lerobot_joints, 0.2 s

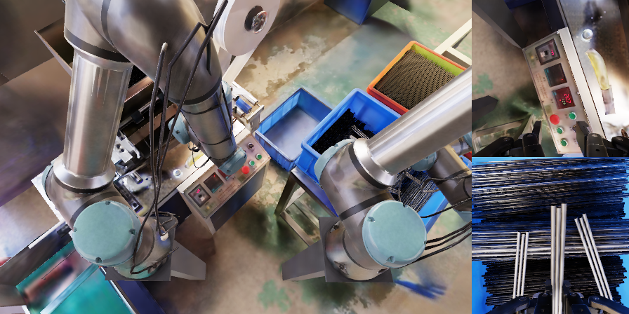R joints 22 -57 145 -174 -79 -109, 294 -510 292, 15 14 -98, -65 76 1, 14. L joints 44 -53 136 -172 -90 18, 377 79 279, 0 0 -100, 90 44 0, 44. Camera -100 17 1191, 43 2 -90, 1 -100 -2
{"right_j1.pos": 22.2, "right_j2.pos": -57.3, "right_j3.pos": 144.9, "right_j4.pos": -173.7, "right_j5.pos": -78.7, "right_j6.pos": -108.7, "right_grip.pos": 15, "left_j1.pos": 44.4, "left_j2.pos": -53.3, "left_j3.pos": 135.8, "left_j4.pos": -172.1, "left_j5.pos": -90.0, "left_j6.pos": 18.3, "left_grip.pos": 50}

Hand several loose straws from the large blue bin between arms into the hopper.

{"right_j1.pos": 22.2, "right_j2.pos": -81.7, "right_j3.pos": 145.3, "right_j4.pos": -148.7, "right_j5.pos": -78.4, "right_j6.pos": -112.4, "right_grip.pos": 16, "left_j1.pos": 42.9, "left_j2.pos": -68.2, "left_j3.pos": 130.1, "left_j4.pos": -151.5, "left_j5.pos": -90.0, "left_j6.pos": 22.9, "left_grip.pos": 50}
